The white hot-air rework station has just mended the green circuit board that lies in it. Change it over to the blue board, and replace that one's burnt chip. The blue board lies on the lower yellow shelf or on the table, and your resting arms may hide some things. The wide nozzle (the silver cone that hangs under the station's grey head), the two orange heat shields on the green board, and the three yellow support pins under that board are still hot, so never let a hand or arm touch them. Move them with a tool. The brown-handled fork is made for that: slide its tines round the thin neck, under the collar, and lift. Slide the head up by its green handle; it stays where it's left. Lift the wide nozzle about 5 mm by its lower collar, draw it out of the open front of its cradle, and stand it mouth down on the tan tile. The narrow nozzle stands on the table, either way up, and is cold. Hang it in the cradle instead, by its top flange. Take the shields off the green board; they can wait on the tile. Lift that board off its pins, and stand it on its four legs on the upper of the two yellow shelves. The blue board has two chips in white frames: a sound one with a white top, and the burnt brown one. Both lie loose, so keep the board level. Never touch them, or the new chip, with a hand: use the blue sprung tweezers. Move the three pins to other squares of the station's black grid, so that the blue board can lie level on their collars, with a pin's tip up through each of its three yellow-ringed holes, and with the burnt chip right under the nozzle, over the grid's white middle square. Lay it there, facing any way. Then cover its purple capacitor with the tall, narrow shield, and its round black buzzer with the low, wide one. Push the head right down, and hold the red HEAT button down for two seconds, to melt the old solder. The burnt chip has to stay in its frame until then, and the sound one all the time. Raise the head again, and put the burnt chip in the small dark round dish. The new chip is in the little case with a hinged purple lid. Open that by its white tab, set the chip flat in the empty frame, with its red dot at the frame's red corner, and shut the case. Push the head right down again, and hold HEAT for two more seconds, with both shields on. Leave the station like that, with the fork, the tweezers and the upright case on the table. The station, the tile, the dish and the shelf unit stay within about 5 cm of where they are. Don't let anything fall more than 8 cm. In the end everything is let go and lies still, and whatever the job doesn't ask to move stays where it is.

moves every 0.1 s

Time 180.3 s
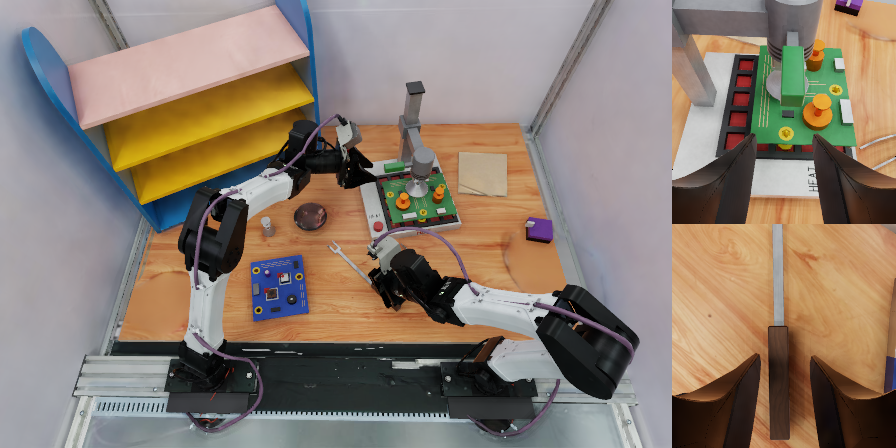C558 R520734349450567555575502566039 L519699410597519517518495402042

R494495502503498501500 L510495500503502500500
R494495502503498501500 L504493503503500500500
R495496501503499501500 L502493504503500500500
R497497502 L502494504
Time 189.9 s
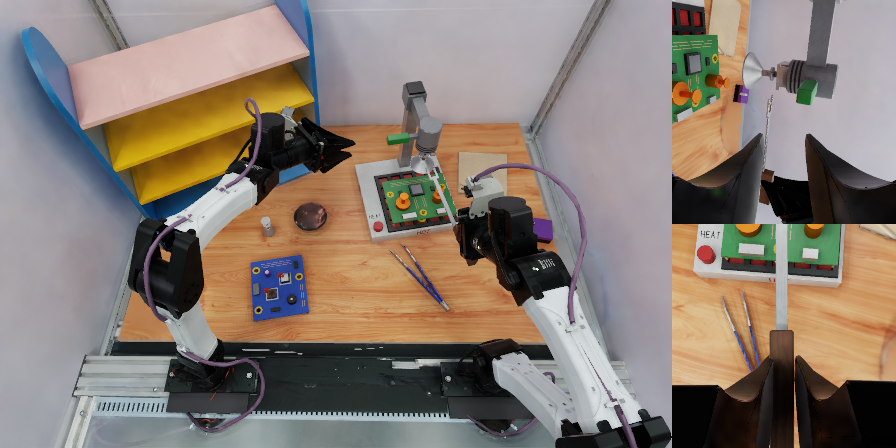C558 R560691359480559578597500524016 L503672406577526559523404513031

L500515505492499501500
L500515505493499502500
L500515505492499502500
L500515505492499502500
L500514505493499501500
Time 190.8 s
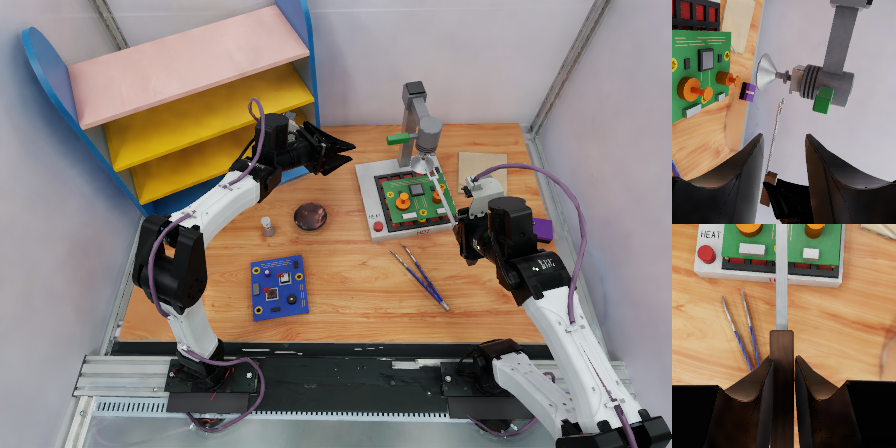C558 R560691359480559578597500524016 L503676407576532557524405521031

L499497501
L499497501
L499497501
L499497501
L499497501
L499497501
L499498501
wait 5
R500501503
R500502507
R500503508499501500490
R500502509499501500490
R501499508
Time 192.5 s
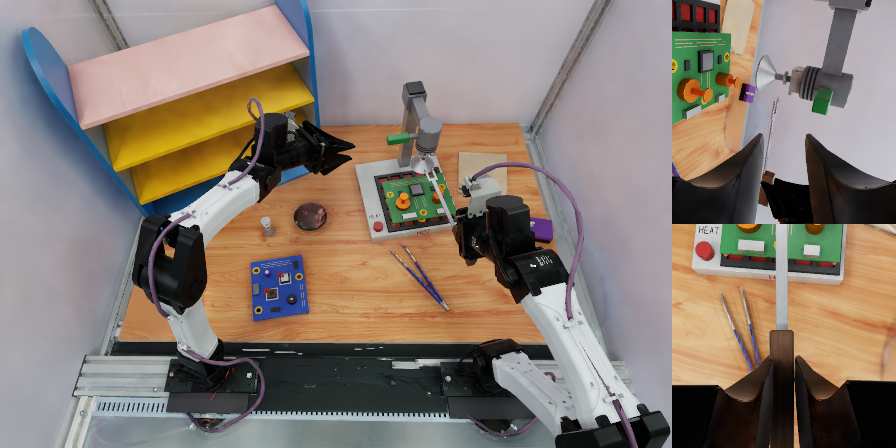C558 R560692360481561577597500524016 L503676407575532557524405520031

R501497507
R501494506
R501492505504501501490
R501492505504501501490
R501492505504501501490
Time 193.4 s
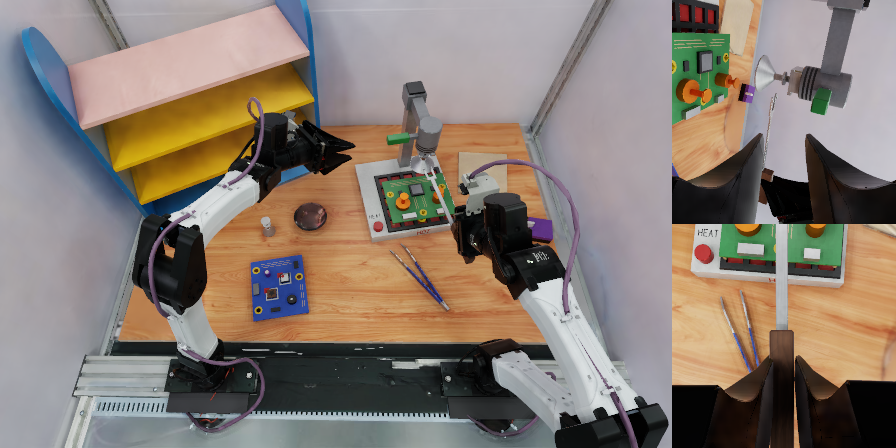C558 R560692361480561577597500524016 L503676407576531558524405520031

R501497501
R500498500
R500497500
R500498501
R501498501
R501498501
R501498501
R501498501
R500498500
R500498500
R500497504
R500496507
R500498506
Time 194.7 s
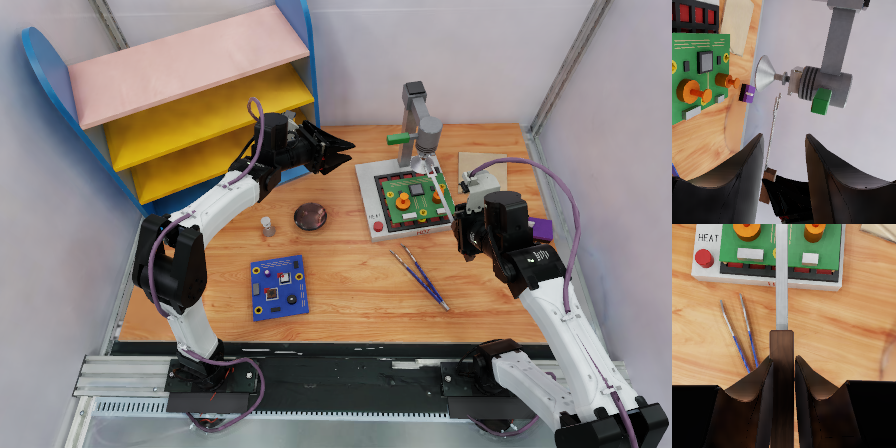C558 R560691362481560578597500524016 L503676407576531558524405520031

R499500504
R499502502
R499501502
R499501502
R499501502
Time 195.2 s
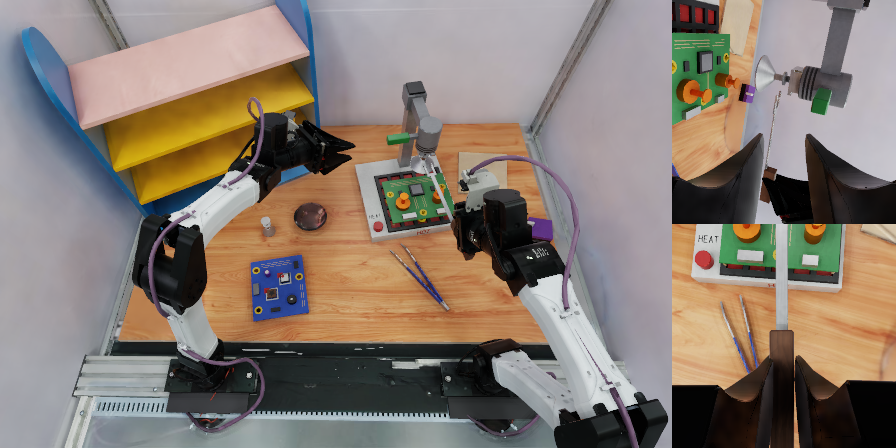C558 R560691363481561577597500524016 L503676407576531558524405520031

R500501501
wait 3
R499499503
R498499507499500500490
R498498510498500499490
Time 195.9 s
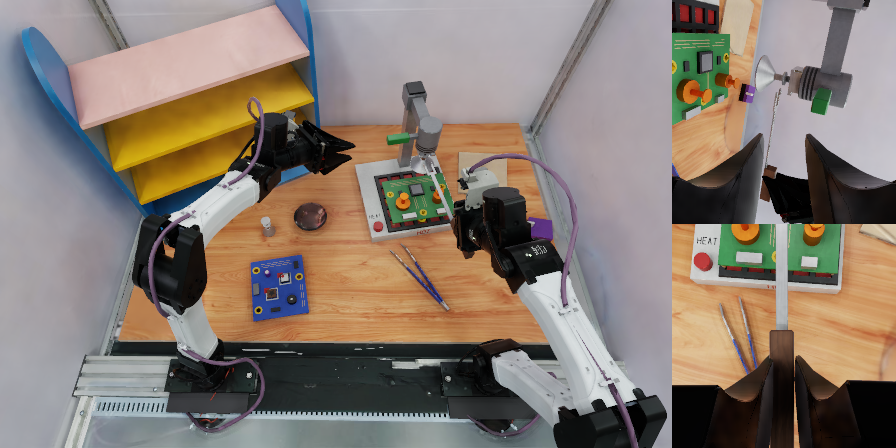C558 R560691364481561577597500524016 L503676407576531558524405520031

R497497512
R497497512498500500490
R497497511498500500490
R497498510
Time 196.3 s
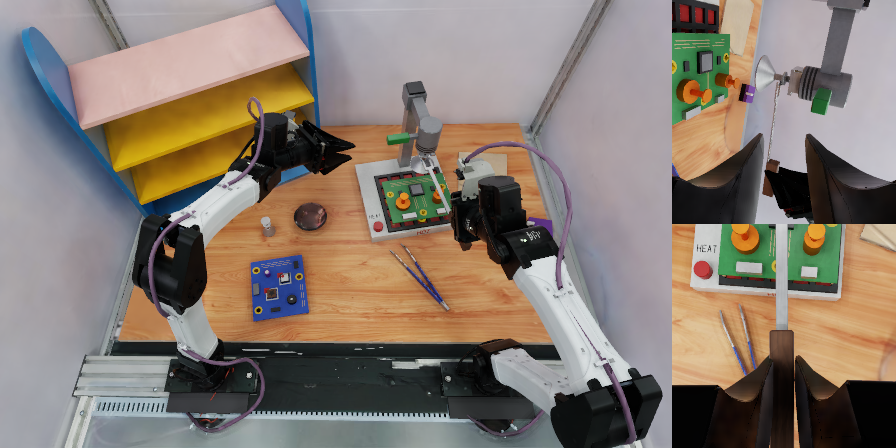C558 R559690368481562576597500524016 L503676407576531558524405520031

R498498508
R499500504
hold
hold
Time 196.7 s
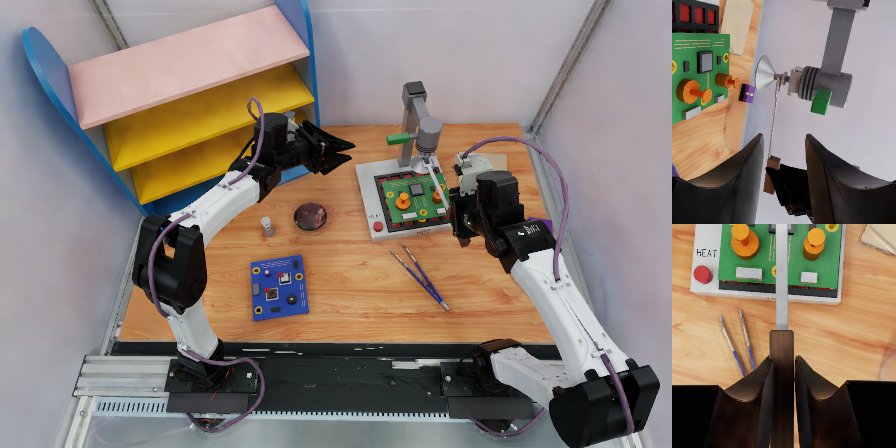C558 R558690370482563575597500524016 L503676407576531558524405520031

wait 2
R499499503499500500490
R499499507
R498498510498500499490
R498500510
R498500509
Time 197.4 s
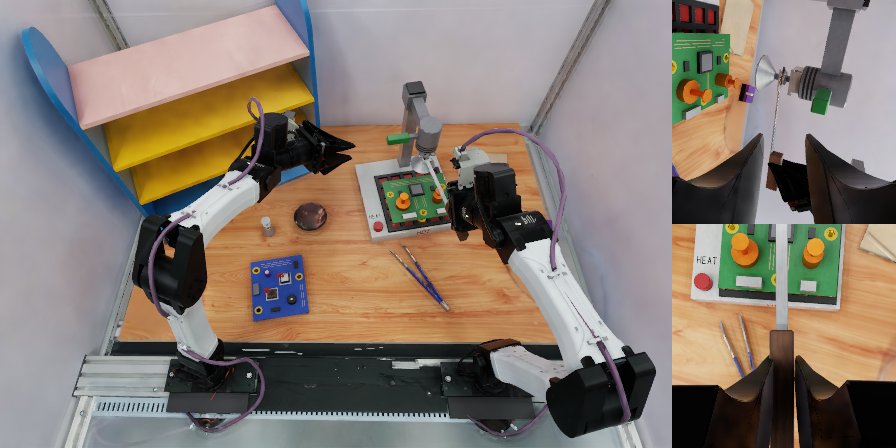C558 R558689373482564575597500523016 L503676407576531558524405520031

R498500506
R498500503
hold
hold
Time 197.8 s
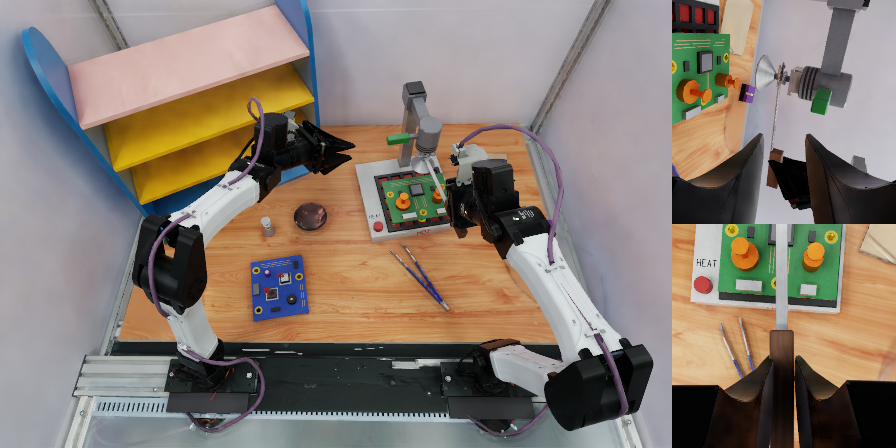C558 R557689374482564574597500523016 L503676407576531558524405520031

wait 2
R500496498
R501491497502500501490
R502492497
R501496496
R501497496
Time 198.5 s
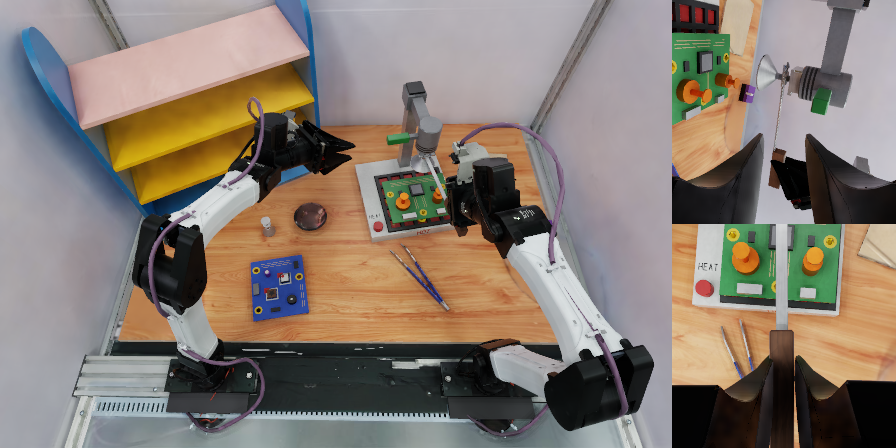C558 R557688375482563575597500523016 L503676407576531558524405520031

R501497496
R501497496
R501497496
R501497496
R501498496
R501499498
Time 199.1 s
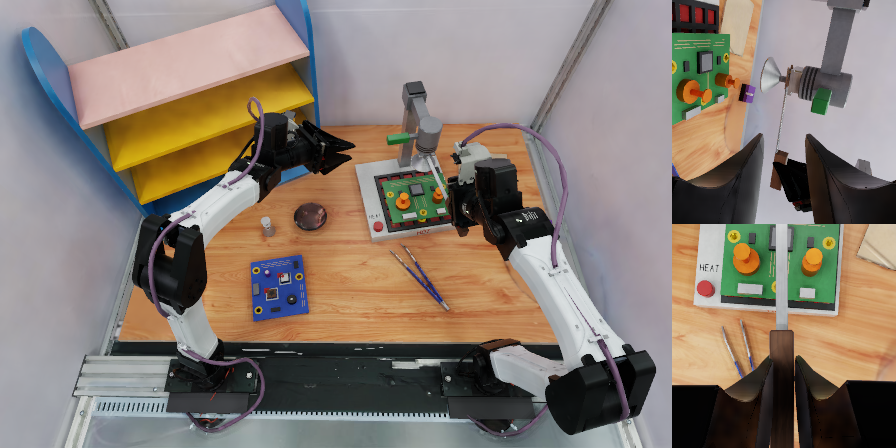C558 R557687374482562576597500523016 L503676407576531558524405520031

hold
R501502500
R500502500
R501502500
R500502500
R500502500
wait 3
R500502498
R500501495
R500501495
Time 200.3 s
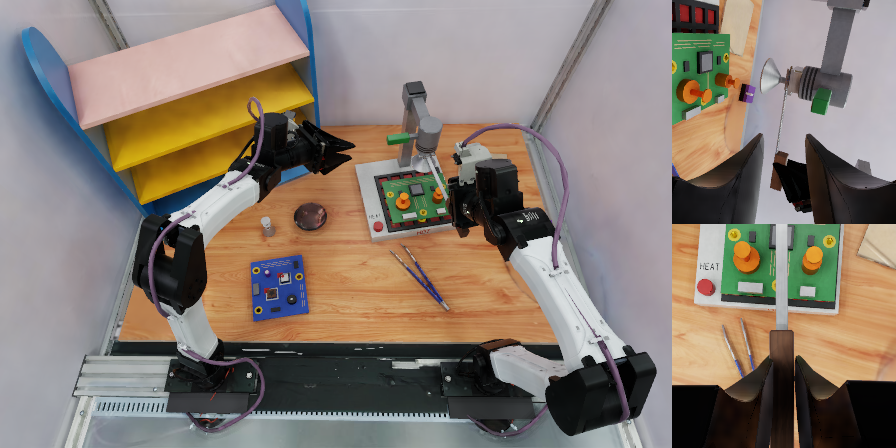C558 R558687373481563576597500524016 L503676407576531558524405520031

R500501496
R500500497
R499499498
R499499498
R499499498
R500499498
hold
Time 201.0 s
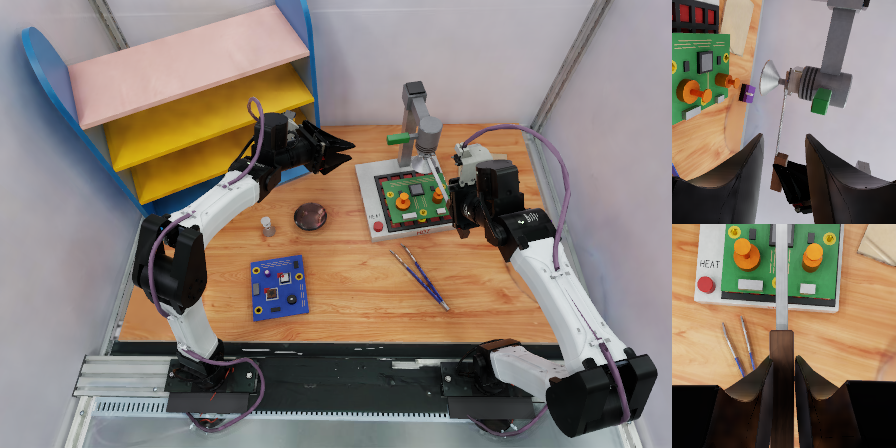C558 R558686373481563576597500524016 L503676407576531558524405520031

hold
R499502500
R499502500
R499502500
R500502500
R501502498
R501502496
R501502496
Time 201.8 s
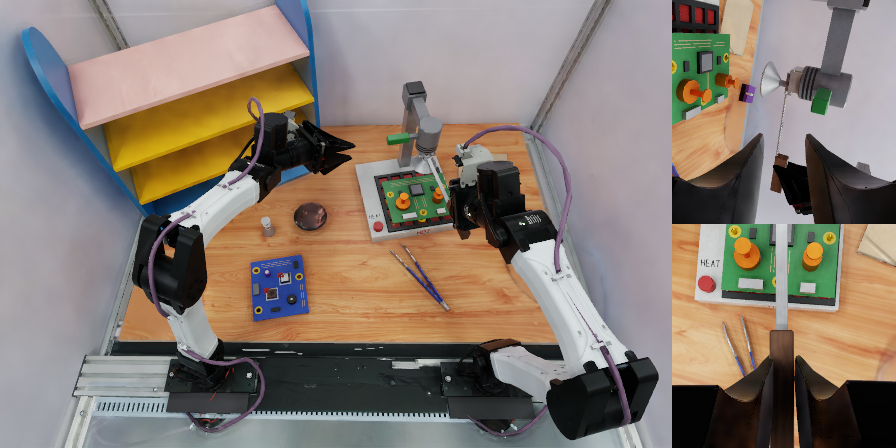C558 R558686372481563576597501524016 L503676407576531558524405520031

R500502497
R500502499
hold
hold
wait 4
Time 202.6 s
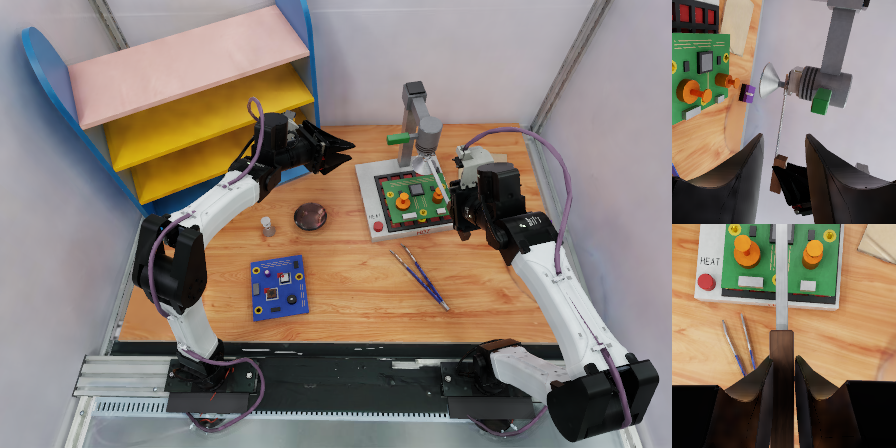C558 R558687372481563576597501524016 L503676407576531558524405520031

hold
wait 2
R502500495
R503501489499500500490
R504501484
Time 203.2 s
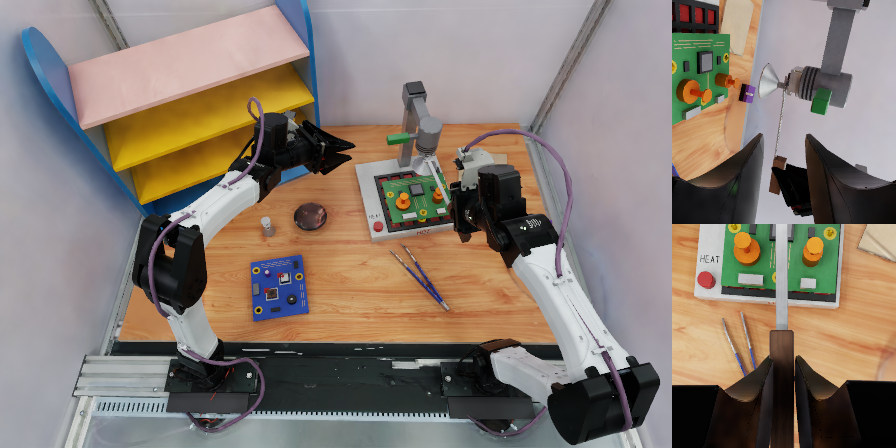C558 R558687370481563576597501524016 L503676407576531558524405520031

R505501481
R505503478
R506504477
R510503476498502499490
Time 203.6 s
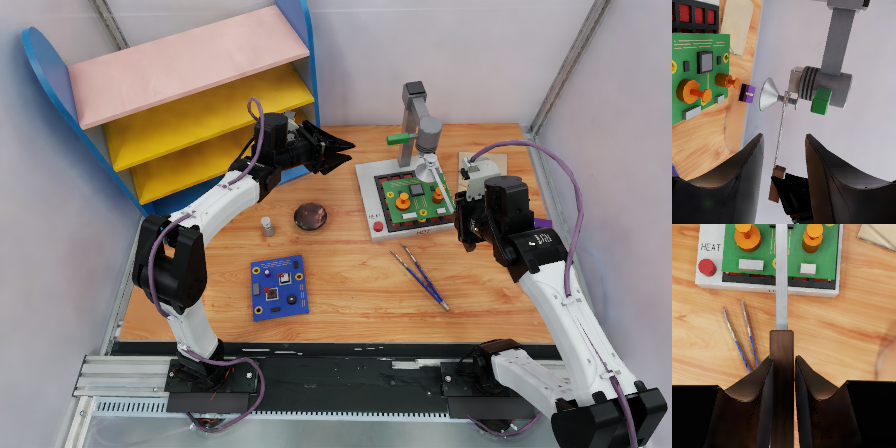C558 R560687364481562576597501524016 L503676407576531558524405520031

R515503476499504499490
R518503487502508500490
R521505499504512502490
R523515521503511501490
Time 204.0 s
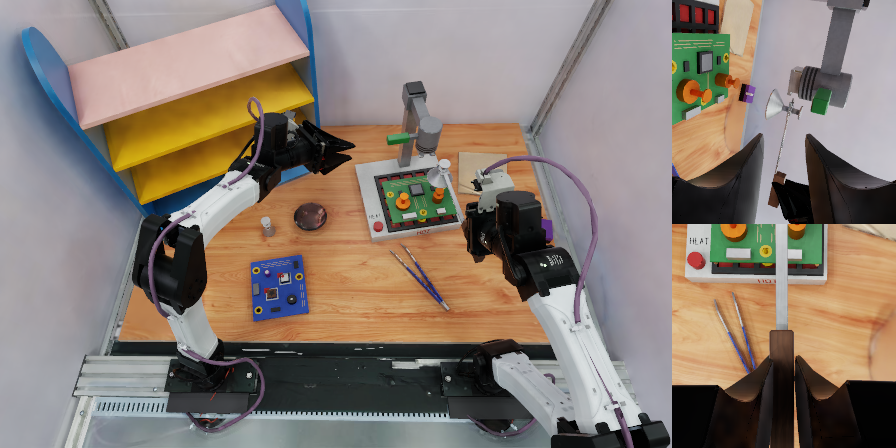C558 R565687359486560579599501517016 L503676407576531558524405520031

R524523541503508501490
R530527558504508500490
R533529567506507500490
R536530570507507499490
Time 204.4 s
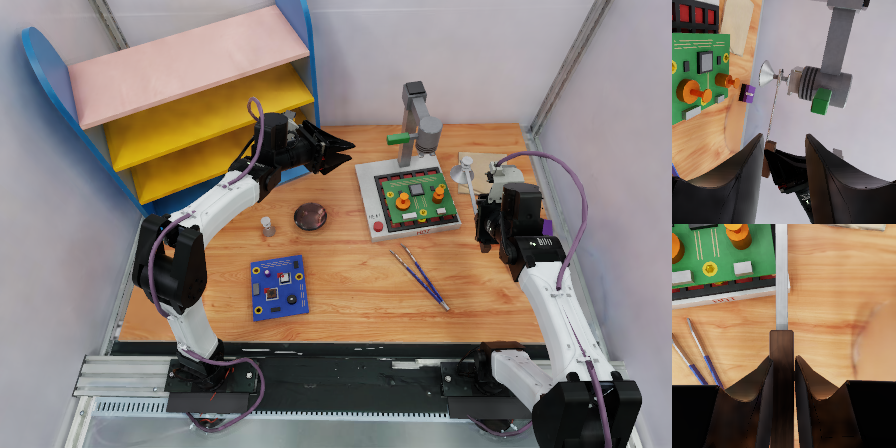C558 R575697370498562578600501502016 L503676407576531558524405520031

R538528572509507499490
R542517577513508497490
R546512582514509496490
R545515578512509497490
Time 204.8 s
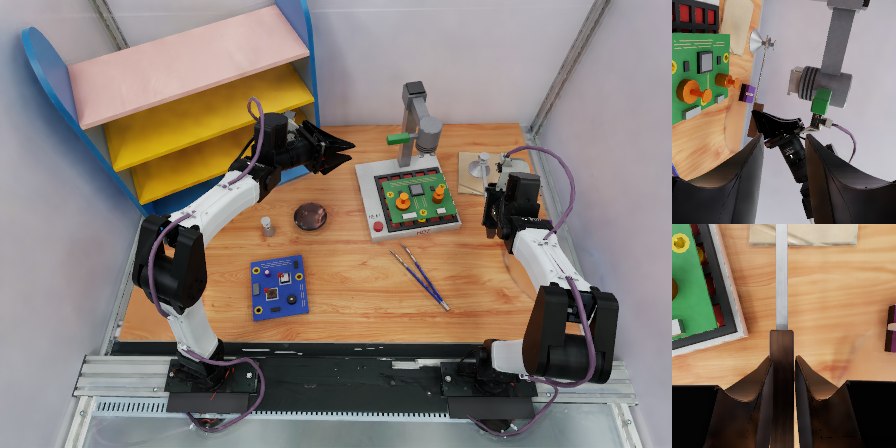C558 R589715390508564577599501488016 L503676407576531558524405520031

R544513575511510497490
R535511563509508497490
R527515550506506498490
R516518532502503499490
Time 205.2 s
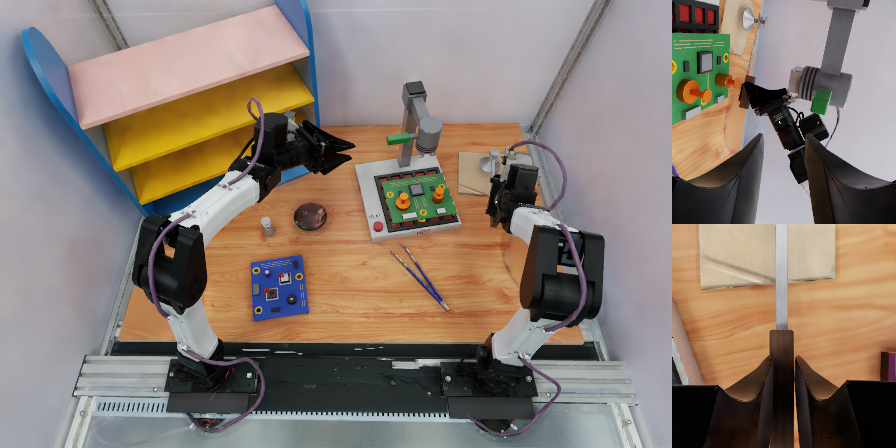C558 R598727403515564575598500481016 L503676407576531558524405520031

R510521521499502500490
R507512516
R506503514
R505498511
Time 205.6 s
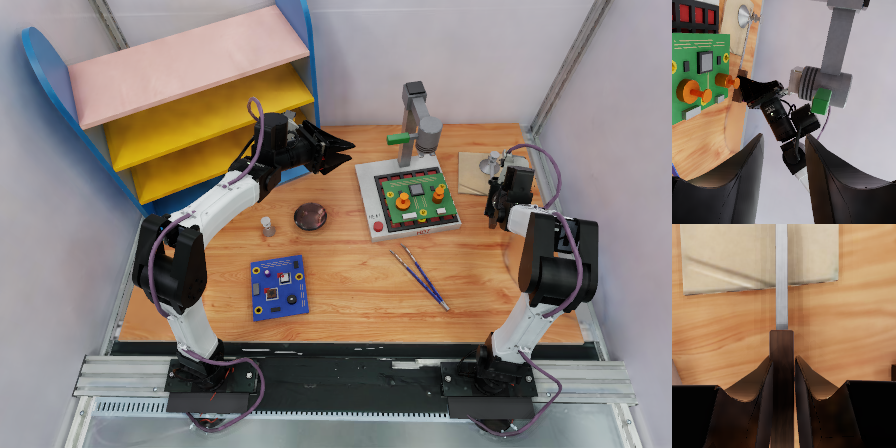C558 R599732405515566574598500480016 L503676407576531558524405520031

R504497509
R504497509
R504497509
R504497509
R504497508
R503497506
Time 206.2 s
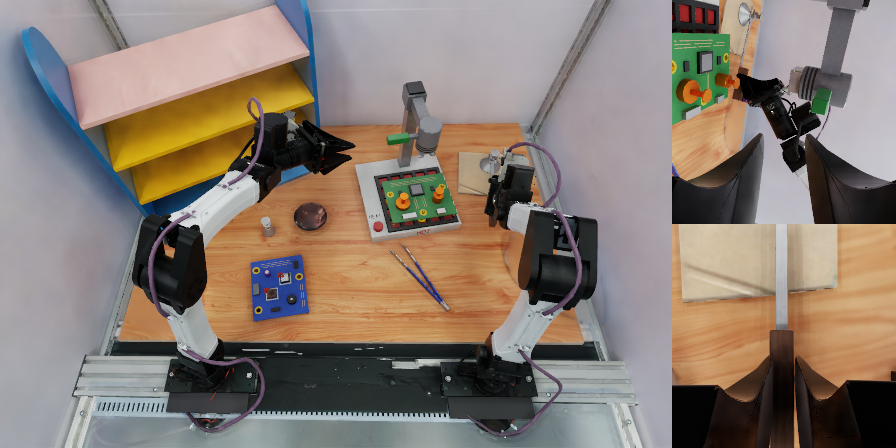C558 R599732407516565574598500480016 L503676407576531558524405520031

R502497503
R501498502
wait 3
R500501497
R499502495
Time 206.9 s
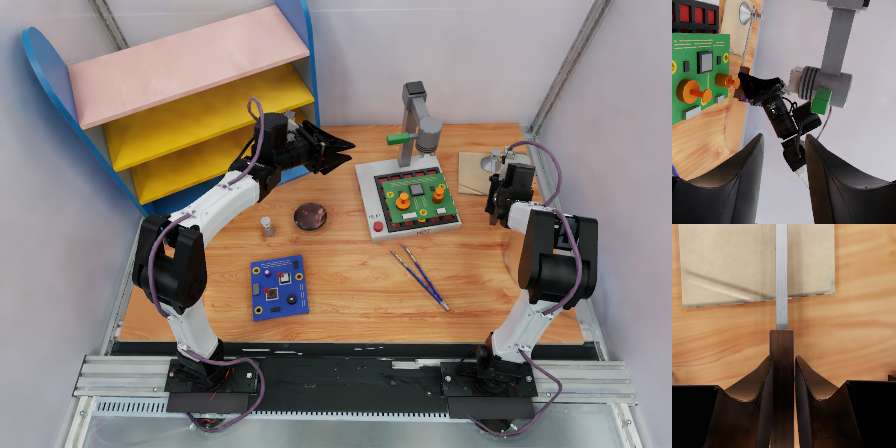C558 R600732408516564575598500479016 L503676407576531558524405520031

R499503495
R499503494
R498504494
R498505493
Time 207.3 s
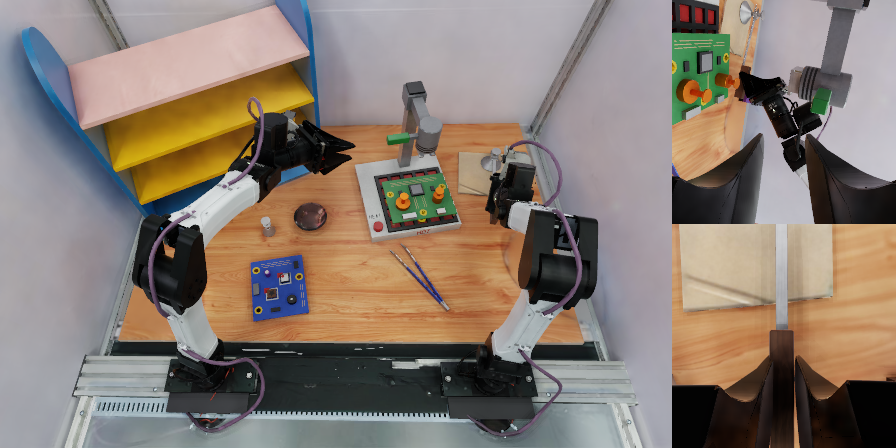C558 R600731408516563576598500479016 L503676407576531558524405520031

R498505493
R498505493
R498505492
R498505493
R498504494
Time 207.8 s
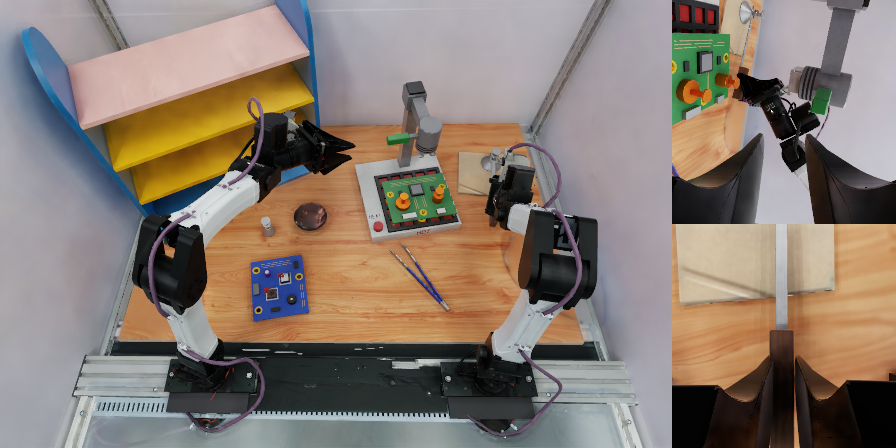C558 R600733407516564575598500479016 L503676407576531558524405520031

R499500497
R499498498
R499498498
R499498498
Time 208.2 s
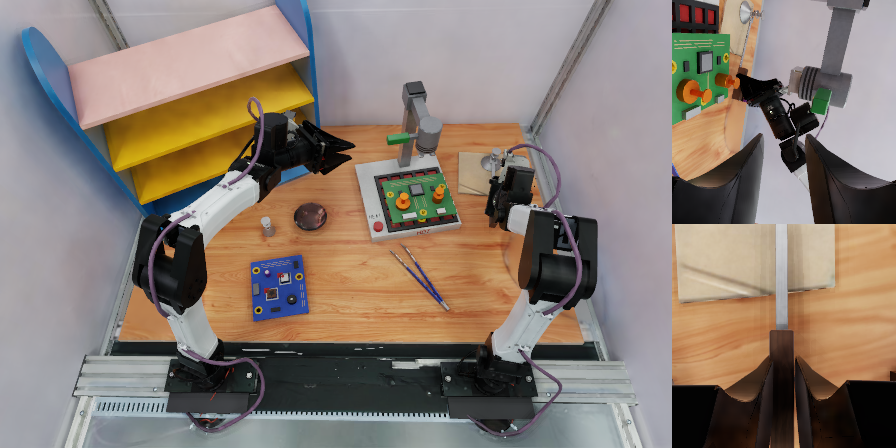C558 R600733407516564575598500479016 L503676407576531558524405520031

R499498499
R499498500
hold
hold
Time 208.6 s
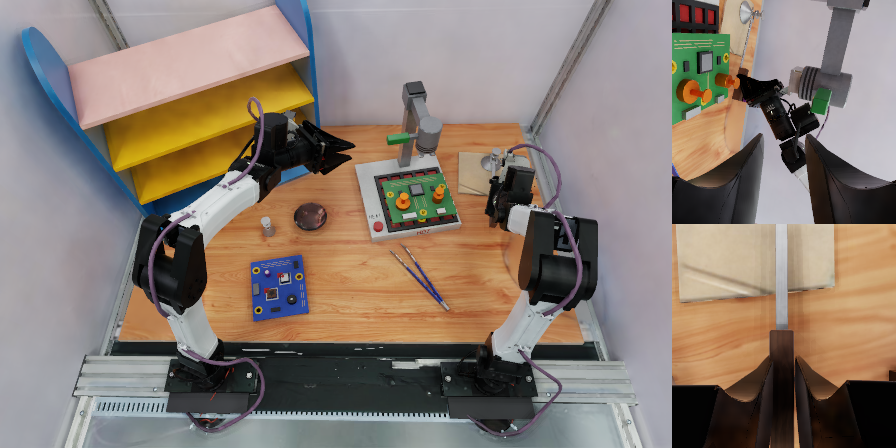C558 R600733406516564575598500479016 L503676407576531558524405520031

hold
hold
hold
hold
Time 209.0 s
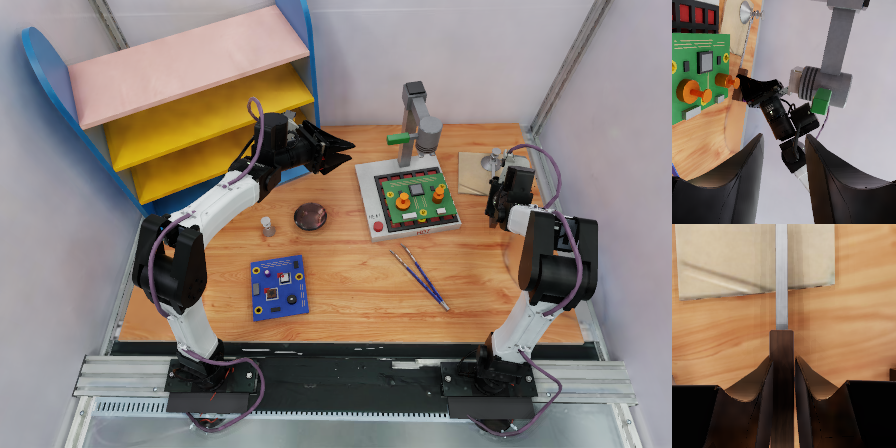C558 R600733406516565574598500479016 L503676407576531558524405520031

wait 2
R500499499
R500498497
R500498497
R499500497
R499503496
